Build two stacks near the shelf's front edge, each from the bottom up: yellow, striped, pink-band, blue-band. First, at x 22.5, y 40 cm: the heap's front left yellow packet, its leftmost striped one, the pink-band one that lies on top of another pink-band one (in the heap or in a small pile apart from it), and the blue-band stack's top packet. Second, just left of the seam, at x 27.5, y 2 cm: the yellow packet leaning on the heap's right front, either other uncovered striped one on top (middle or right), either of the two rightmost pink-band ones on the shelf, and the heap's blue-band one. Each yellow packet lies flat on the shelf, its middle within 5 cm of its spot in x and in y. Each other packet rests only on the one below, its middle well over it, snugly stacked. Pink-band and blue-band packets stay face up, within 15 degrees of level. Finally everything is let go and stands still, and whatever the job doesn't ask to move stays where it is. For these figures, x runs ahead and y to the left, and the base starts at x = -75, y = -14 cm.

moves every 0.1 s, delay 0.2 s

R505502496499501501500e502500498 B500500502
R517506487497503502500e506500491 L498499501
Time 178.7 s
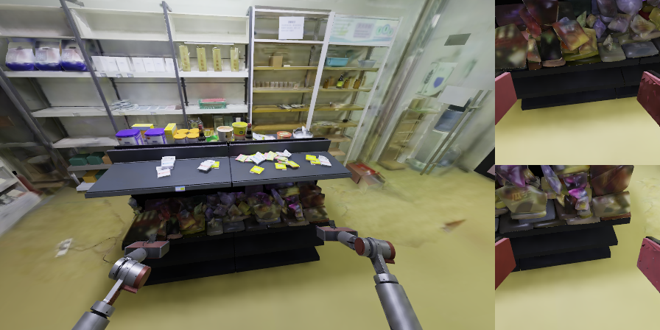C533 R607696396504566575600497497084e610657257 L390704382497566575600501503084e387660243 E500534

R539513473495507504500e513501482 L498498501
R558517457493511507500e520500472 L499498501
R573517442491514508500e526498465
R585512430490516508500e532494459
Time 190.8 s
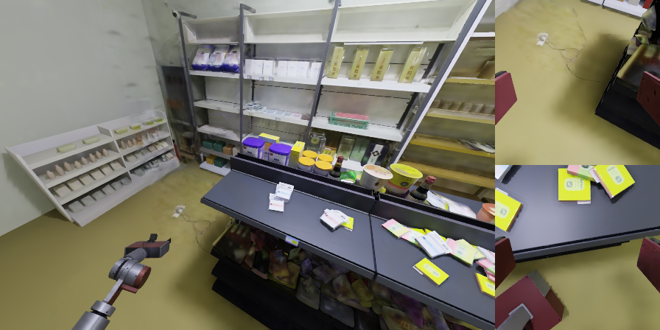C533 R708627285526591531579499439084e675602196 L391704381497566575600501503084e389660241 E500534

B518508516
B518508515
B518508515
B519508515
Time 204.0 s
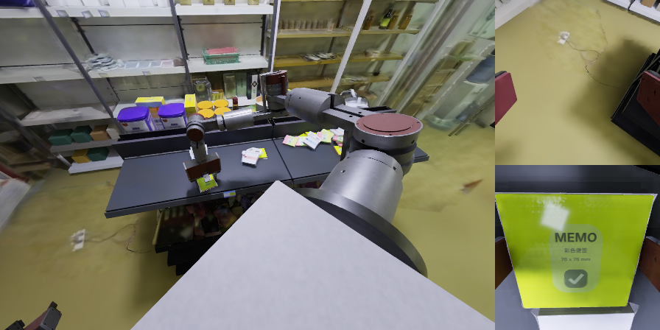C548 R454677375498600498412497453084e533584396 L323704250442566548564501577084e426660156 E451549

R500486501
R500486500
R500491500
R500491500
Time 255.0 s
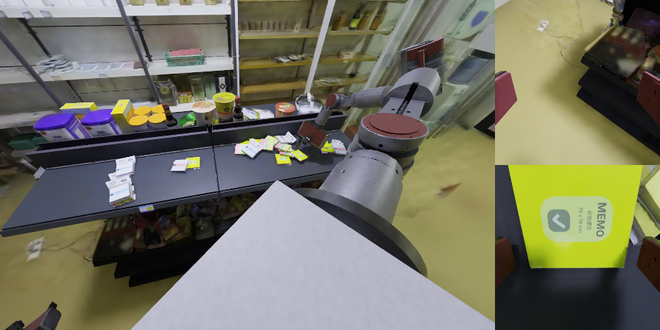C548 R582668430476596486439496579084e632551380 L321699249442566547563501577084e425655156 E451549

hold
R499502500
R499503499
R500503499
R500503499499500500500
R499503500
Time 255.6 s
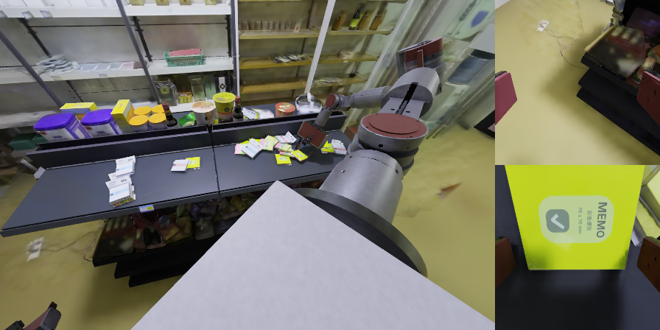C548 R582669430476596486439496579084e631551380 L321699249442566547563501577084e425655156 E451549

R499503500
R499502499
R499502499
R500502500
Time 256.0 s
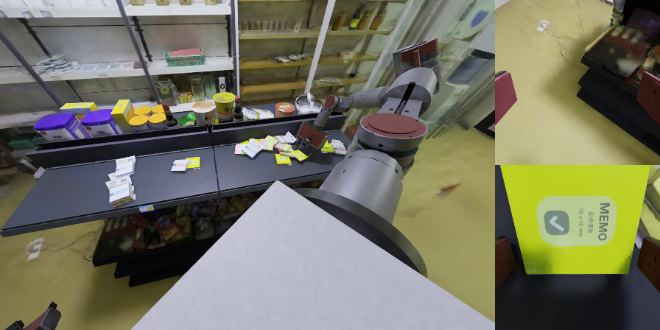C548 R582670430476596485439497579084e631551381 L321699249442566547563501577084e425655156 E451549

R500502500
R499502500
R499502500
R500502499499499500500
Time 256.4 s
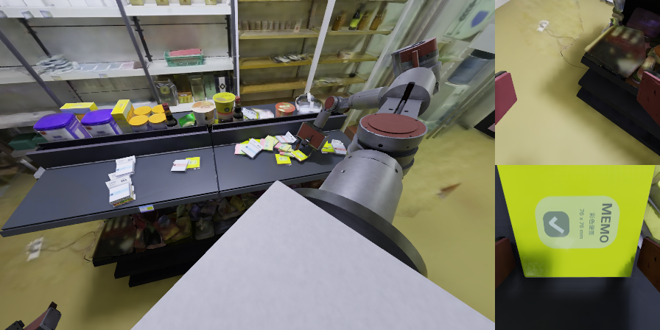C548 R581671429476596485439497579084e630551382 L321699249442566547563501577084e425655156 E451549

R500502499
R499503499
R499502500
R500501500500500500480
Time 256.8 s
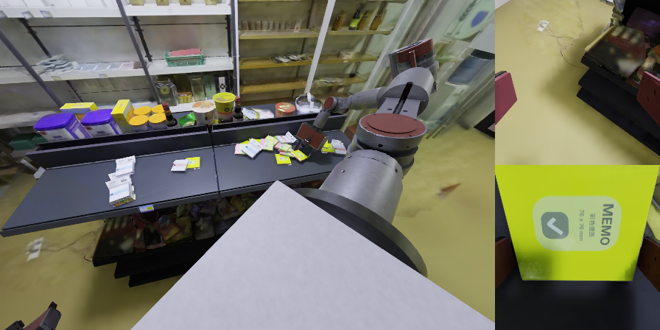C548 R581672429476596484439497579084e629551382 L321699249442566547563501577084e425655156 E451549

R500500500500500500480
R500500500500500500489
R500500500500500500489
R500500500500500500489
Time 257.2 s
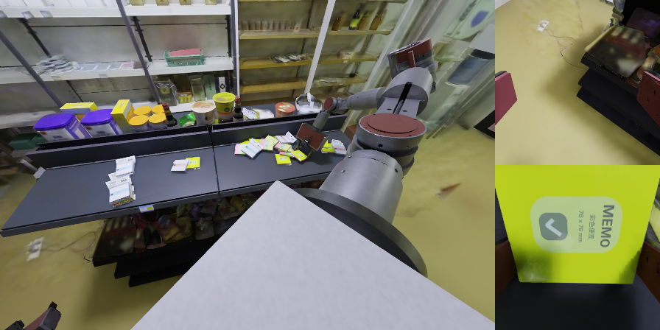C548 R581672429476596484439497579076e629551382 L321699249442566547563501577084e425655156 E451549

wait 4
R501494501
R501488501
R501486501
R501490502
R501490501502500497490
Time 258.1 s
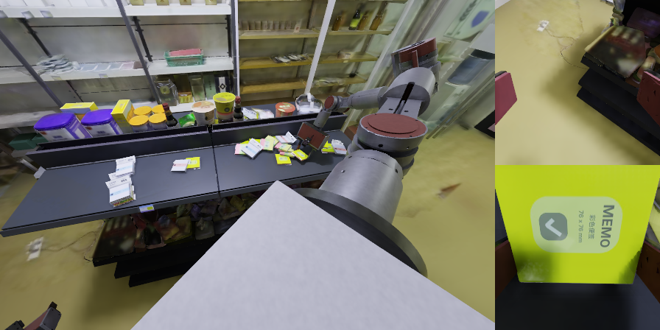C548 R582669428476596484438498579076e631551381 L321699249442566547563501577084e425655156 E451549

R501487500504500494490
R501486501505499493490
R501487501505499494490
R501489502504500495490
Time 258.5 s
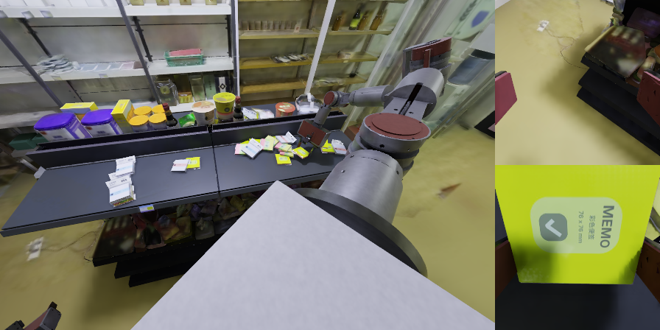C548 R583664429484598488438499579076e634551378 L321699249442566547563501577084e425655156 E451549

R500489501504500495490
R501487501505500494490
R500486500505500494490
R500486500505500494490
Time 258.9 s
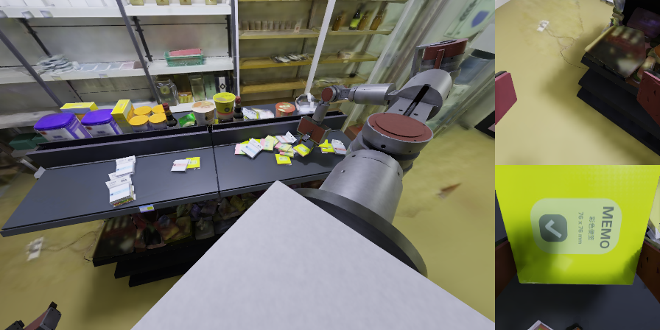C548 R583658429492600494438499579076e636552376 L321699249442566547563501577084e425655156 E451549

R501489501504500495490
R500495501
hold
hold
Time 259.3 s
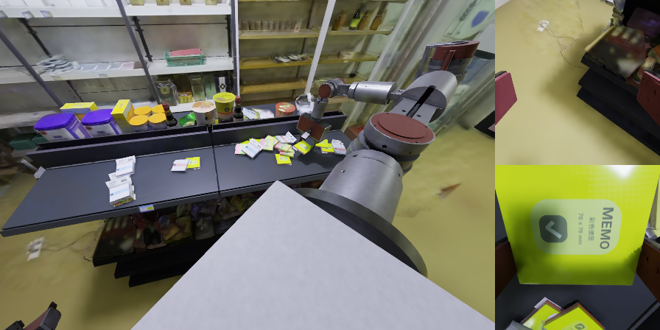C548 R583654429499600500438499578076e637552374 L321699249442566547563501577084e425655156 E451549

hold
R497500501e497500503
R486499505500500499490e489500512
R470498511e479501522
R454498514501499498490e468502531
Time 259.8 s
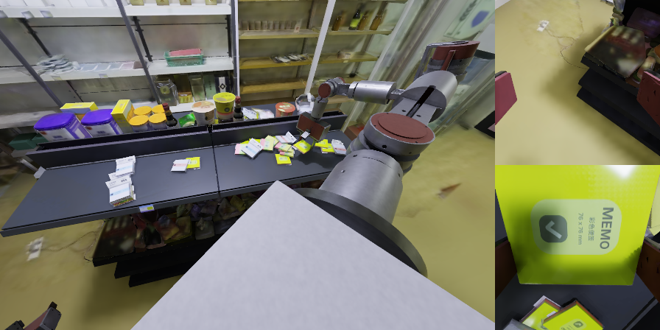C548 R581654430499600500439499579076e634552378 L321699250442566547563501577084e425655156 E451549

R439499513501499497490e457503537
R426499510501499498490e446504540
R414499505502499499490e438505539
R403501497e428508538
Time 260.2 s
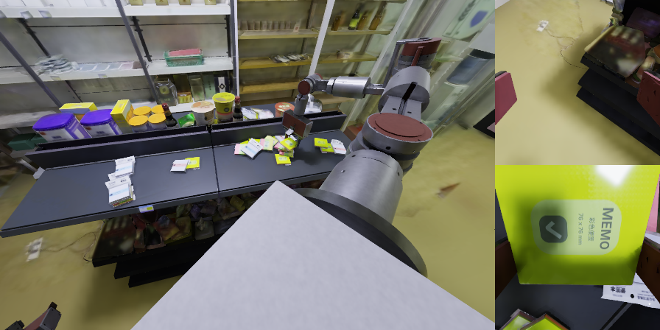C548 R556653436502600501439500579076e616554391 L321699249442566547563501577084e425655156 E451549

R398503487501499499490e421511533
R393504475e415513526
R393504462500500500490e413514517
R399504453500500501490e416515508
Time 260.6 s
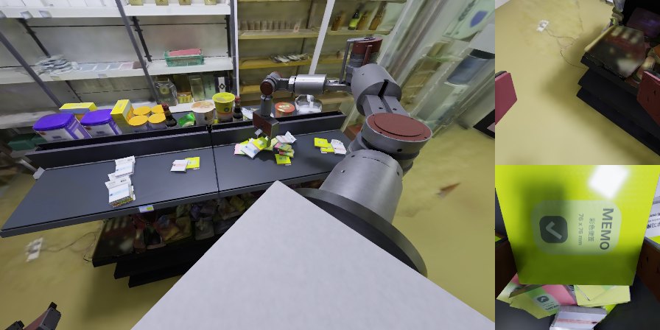C548 R508654429503600503440499580076e581559404 L321699249442566547563501578084e425655156 E451549

R406504445499499502490e420516500
R414504439498500502490e423515493
R425503438e430514488
R438502440498499501490e440513485
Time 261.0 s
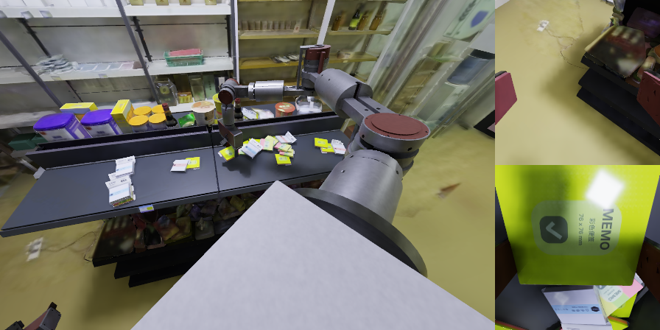C548 R473655409501600502442499581076e552564405 L321699249442566547563501578084e425655156 E451549

R452501447e453510485
R467501461499500500490e466507487
R482500478e481504492
R493500491e494502497
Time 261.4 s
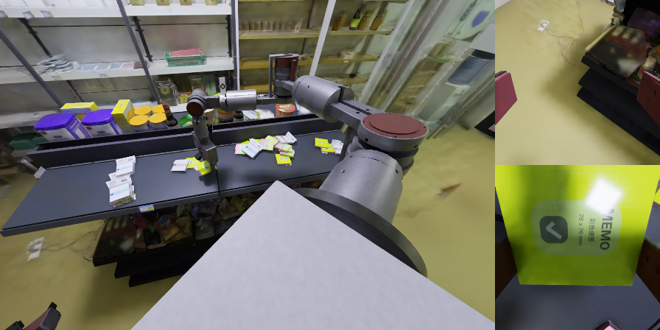C548 R452656387501600500442500581076e532568401 L321699249442566547563501578084e425655156 E451549

R499500498
hold
hold
hold
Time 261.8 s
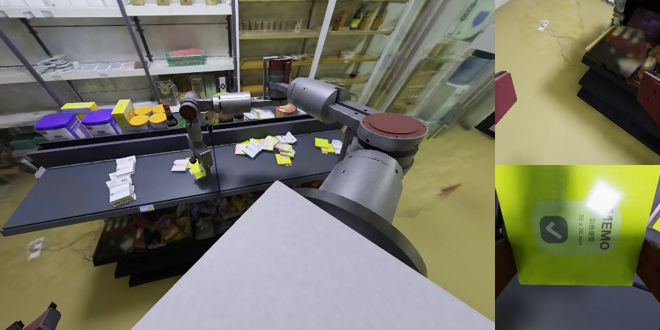C548 R450656385501600500442500581076e528570399 L321699249442566547563501578084e425655156 E451549

R500506500
R500512500
R500514500
R500514500499500501490
R500514499
R500511499
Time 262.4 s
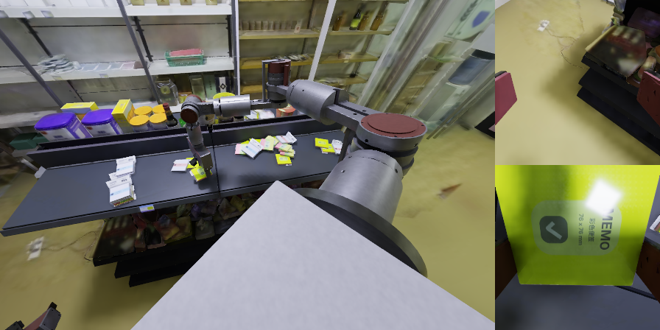C548 R450661385500600499442501582076e528572399 L321699249442566547563501578084e425655156 E451549

R500510500
R500513500
R501514500
R501514500
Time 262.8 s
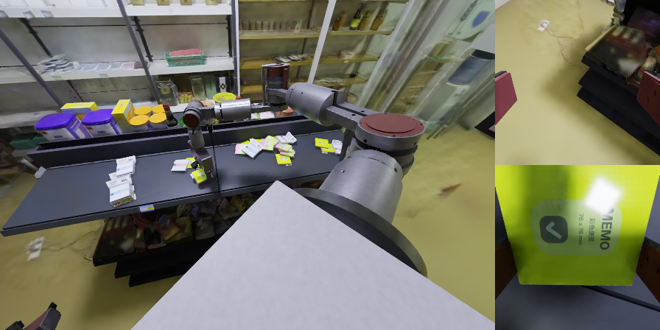C548 R450666385500600499443501582076e528575398 L321699249442566547563501578084e425655156 E451549

R500514499
R500510499
R500507500
R500507500
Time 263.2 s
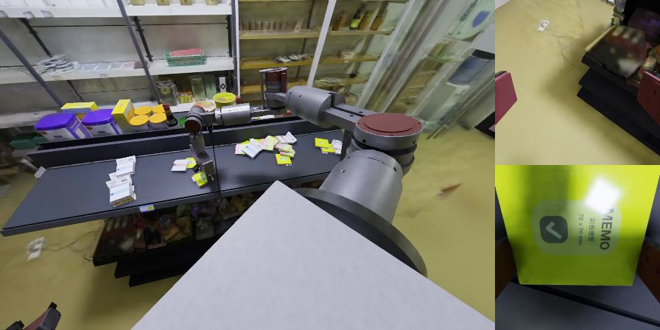C548 R450672385500600499443501582076e528578397 L321699249442566547563501578084e425655156 E451549

R500504499500500500514
R500501500500500500509
hold
hold
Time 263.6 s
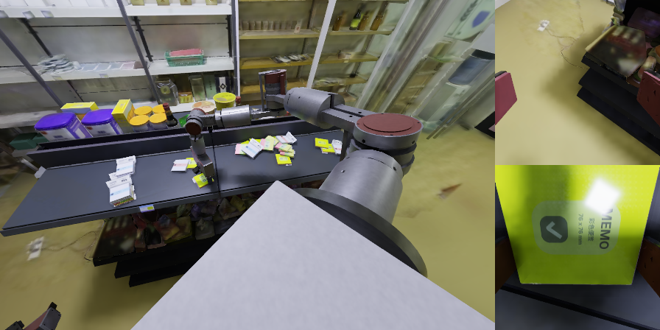C548 R450673385500600499443501582084e528579397 L321699249442566547563501578084e425655156 E451549

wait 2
R500494500
R500488500
R501486500
R500485500
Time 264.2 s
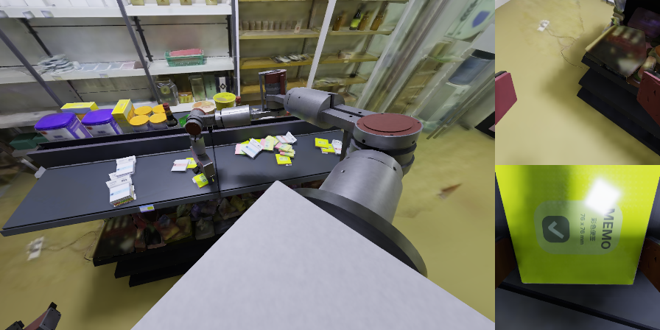C548 R450672385500600499442501581084e528578397 L321699249442566547563501578084e425655156 E451549

R500486501
R500486501
R501491500
R500491500
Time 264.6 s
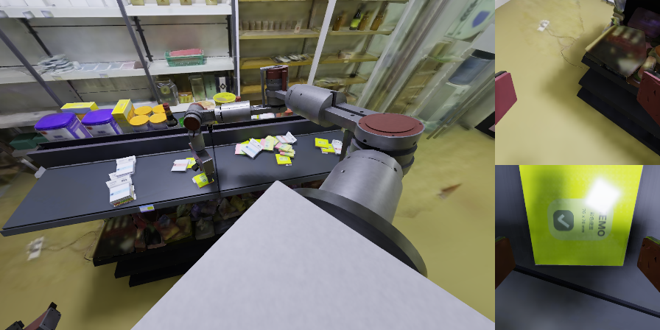C548 R450666385500600499442501581084e528575398 L321699249442566547563501578084e425655156 E451549

R500488500
R500486501
R500486501
R500486500
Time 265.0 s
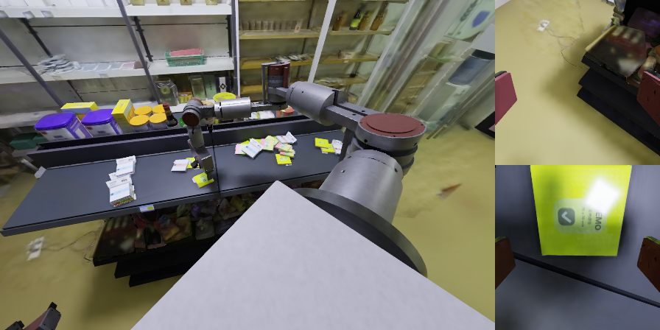C548 R450660385500600499442501581084e528572399 L321699249442566547563501578084e425655156 E451549

R501486500
R501491500
R500497501
hold
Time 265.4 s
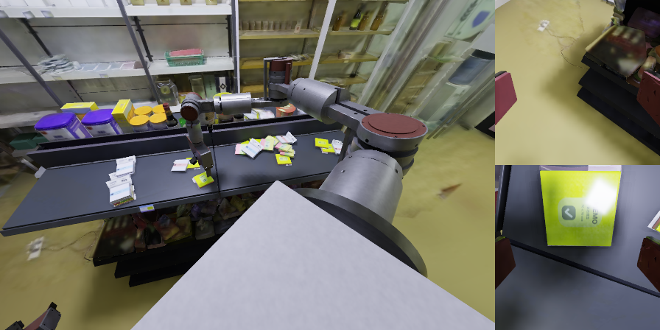C548 R451656385500600499442501581084e529570399 L321699249442566547563501578084e425655156 E451549

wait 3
R507500511501503500500e507497503
R526499539505510499500e525487510
R552497571509518499500e548475517
R578495592511524500500e570467519
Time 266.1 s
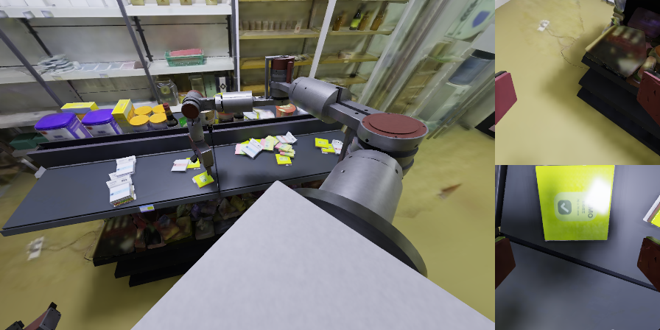C548 R455655392501600502448499585084e536566402 L321699249442566547563501578084e425655156 E451549

R600493596511528500500e585465513
R615492588510531501500e593467504
R619495571508531502500e592473495
R608500547505528502500e581482488
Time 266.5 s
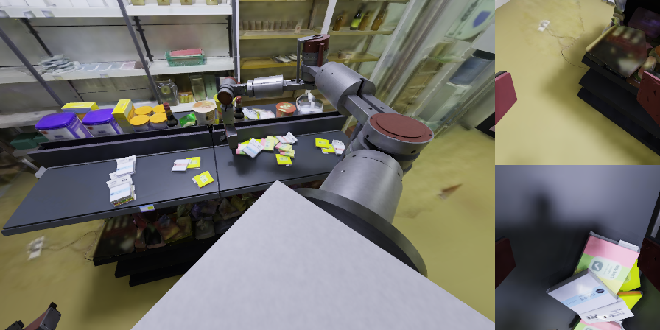C548 R495653430505598517486483598084e565554406 L321699249442566547563501577084e425655156 E451549

R587503527503522502500e563489485
R553503513502513501500e539495489
R520501504500505501500e515499495
R503500501
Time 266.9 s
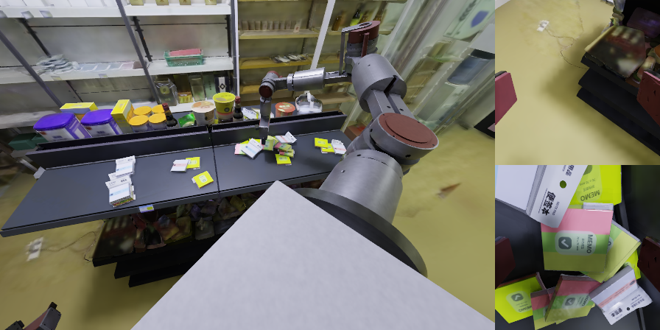C548 R532654444509597521518478596084e592547403 L321699249442566547563501577084e425655156 E451549

hold
hold
hold
R498511501e495504502
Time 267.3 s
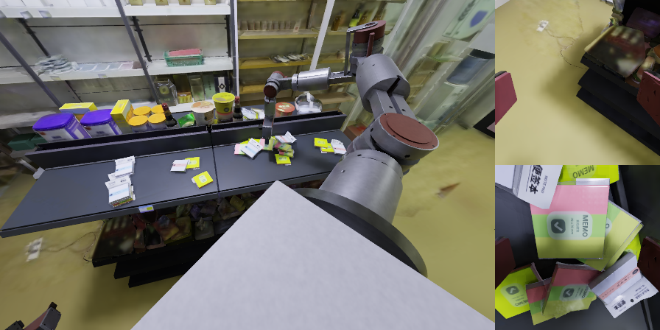C548 R532653444508598521519478596084e594548402 L321699249442566547563501578084e425655156 E451549

R497532502e488511505
R498536501499500500500e487513505
R499519499e493507503
R500504499
hold
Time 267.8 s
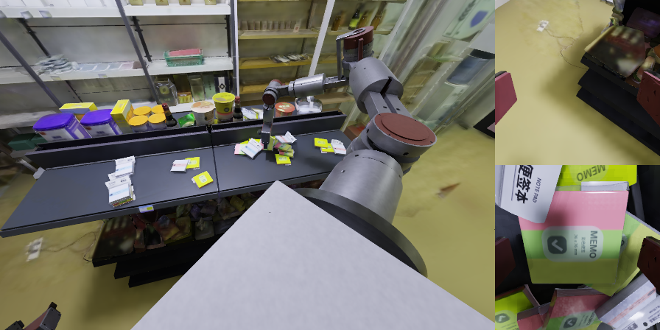C548 R532664445508598520519479596084e591550403 L321699249442566547563501578084e425655156 E451549

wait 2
R499501501
R499503501
R500503500
R500502500
R499503501
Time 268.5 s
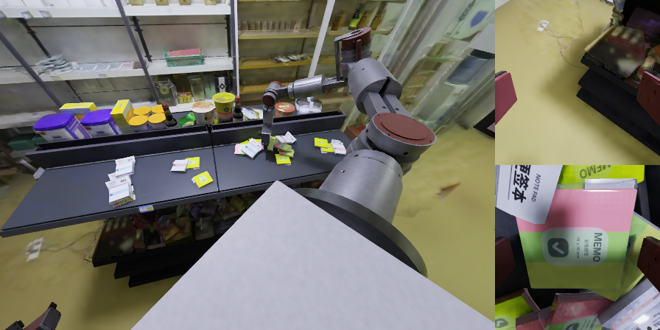C548 R531665445508598520519479596084e590551404 L321699249442566547563501577084e425655156 E451549

R499503501
hold
R500501501
R500502501
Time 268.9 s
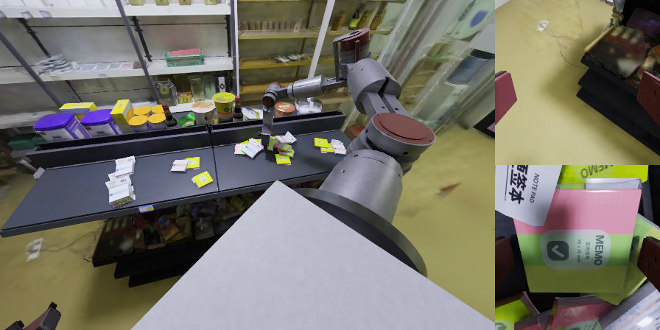C548 R531666445508598520519479596084e590551404 L321699249442566547563501577084e425655156 E451549

R499503500
R499503500
R500502501
R500502501
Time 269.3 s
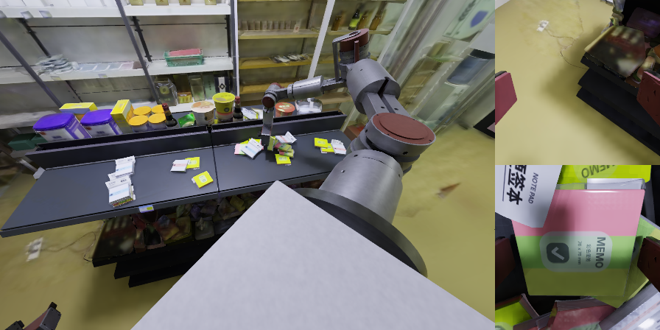C548 R531667445508598520519479596084e590552404 L321699249442566547563501577084e425655156 E451549

R500503501
R500502501
R500501500500500500480
R499500500500500500480
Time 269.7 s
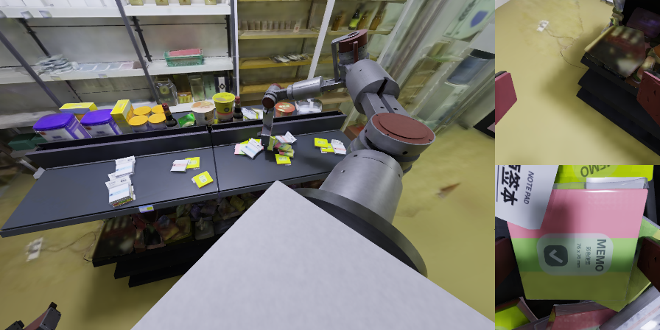C548 R531667446508598520519479596084e589552404 L321699249442566547563501577084e425655156 E451549

R499500500500500500489
R500500501500500500489
R500500501500500500489
hold
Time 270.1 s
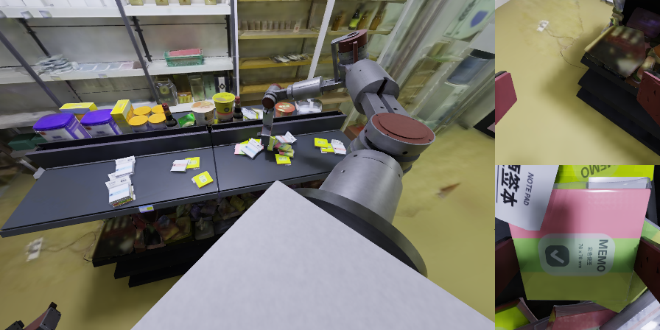C548 R531667446508598520519479596076e587552405 L321699249442566547563501577084e425655156 E451549

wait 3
R500498499499502493490
R500495499497503487490
R499494499497502486490
R498494498497502486490
R504495498498502492490
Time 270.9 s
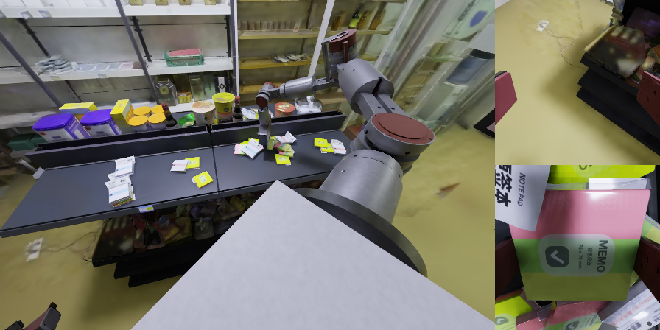C548 R531665446523596517519479596076e580552406 L321699249442566547563501578084e425655156 E451549

R509497497
R507498498
R507498499
R510497498
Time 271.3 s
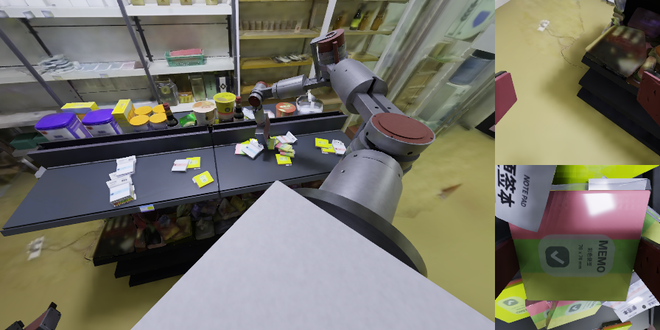C548 R533664444530594514520480596076e575552407 L321699249442566547563501577084e425655156 E451549

R509497498
R504493499498499505490
R500488500495499511490
R501492500497501507490
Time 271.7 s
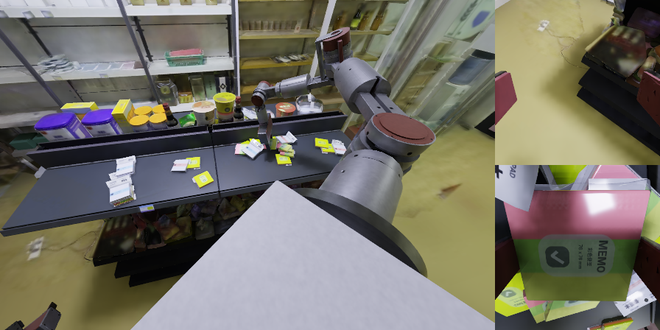C548 R536663443528595513518482597076e580551406 L321699249441566547563501578084e425655156 E451549

R501492500497501506490
R499488500495499510490
R500492501497500507490
R501492500497500507490
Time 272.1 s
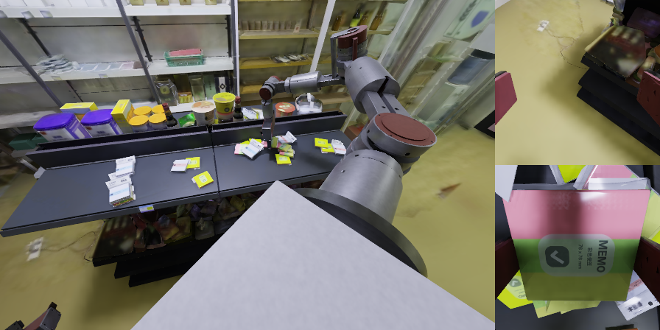C548 R536658443514599506520491598076e589550404 L321699249442566547563501578084e425655156 E451549

R499488499495499510490
R501492500497501506490
R501498501
hold
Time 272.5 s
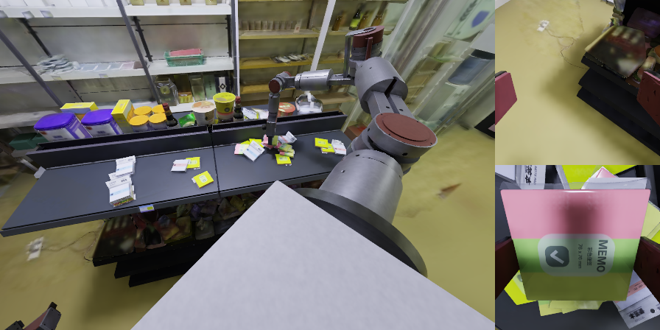C548 R537655443504600502521498598076e596550402 L321699249442566547563501577084e425655156 E451549

hold
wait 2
R492500498500498500490e496501501
R471499494501492500490e481502506
R443498487501485499490e460505511
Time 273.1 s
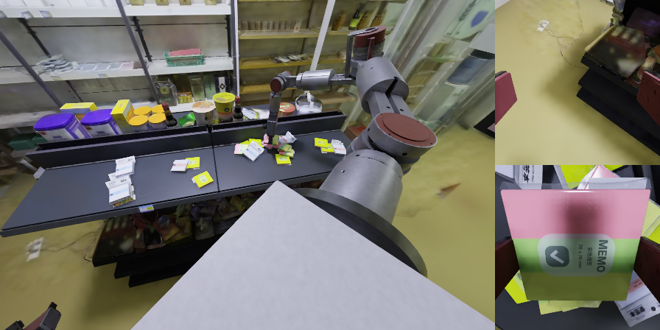C548 R535654443503600502520497598076e593550403 L321699249442566547563501577084e425655156 E451549

R419498475501480498490e440509514
R402500460501476499490e427514511
R392503444500473500490e417519506
R394504429499473500490e414523498
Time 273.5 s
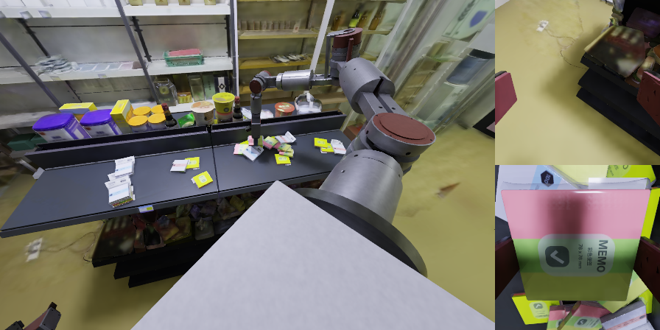C548 R503654433504600505492496600076e572554406 L321699249442566547563501578084e425655156 E451549

R401504418498474501490e417525490
R412503415497476502490e425526483
R429502420497480502490e436523480
R450500435497485502490e453518481
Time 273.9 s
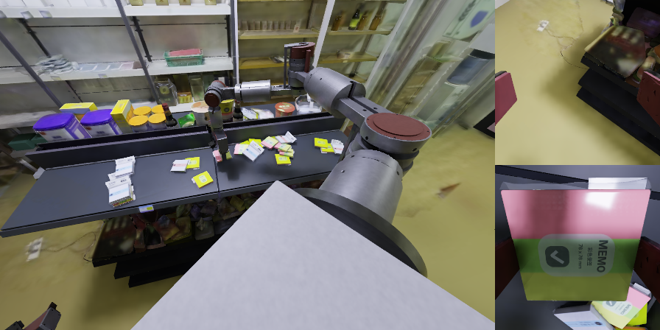C548 R457655396500600503452498588076e538564403 L321699249441566547563501578084e425655156 E451549

R472500460498491501490e473511488
R490500485e489504495
R498500497
hold
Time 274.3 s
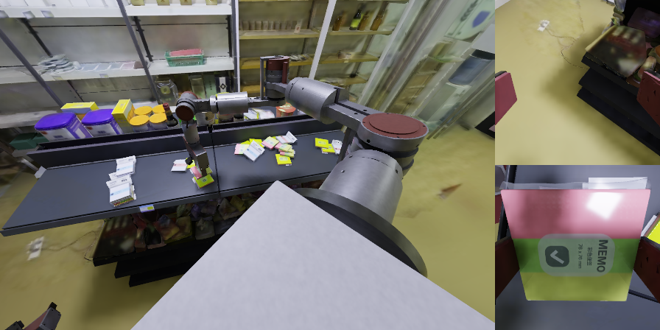C548 R446655382499600500443499582076e525569398 L321699249442566547563501578084e425655156 E451549

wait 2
R500506500
R501512500
R501514500
R501514500
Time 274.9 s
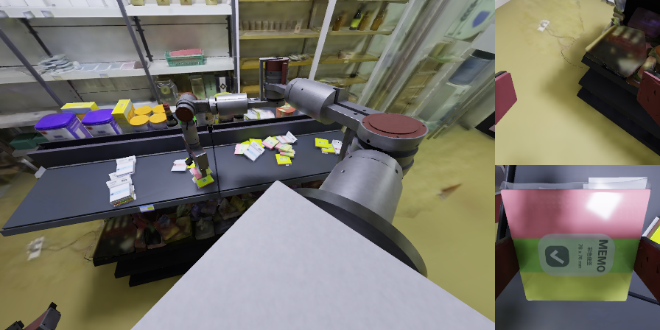C548 R446657382499600500443499582076e525570398 L321699249442566547563501578084e425655156 E451549

R501510500
R500510500
R500513500
R501514500
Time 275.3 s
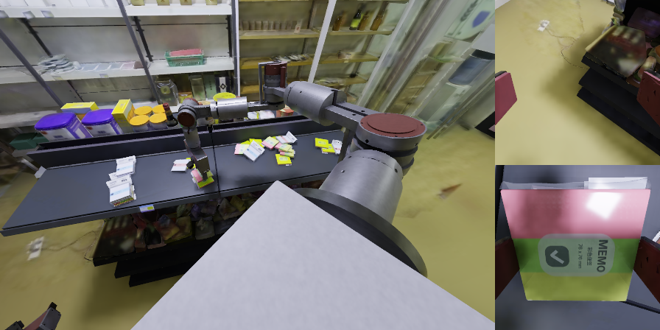C548 R446662383499600500443499582076e525573397 L321699249442566547563501578084e425655156 E451549

R501514500
R500510500499501501490
R500508500
R500507499
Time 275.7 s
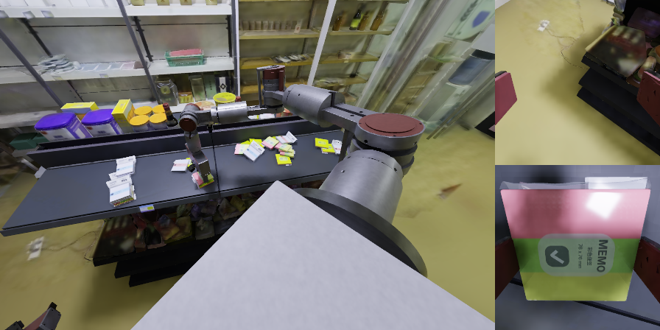C548 R446668382498600500443499582076e525576397 L321699249442566547563501578084e425655156 E451549

R501504500500500499514
R501501500500500499509
hold
hold
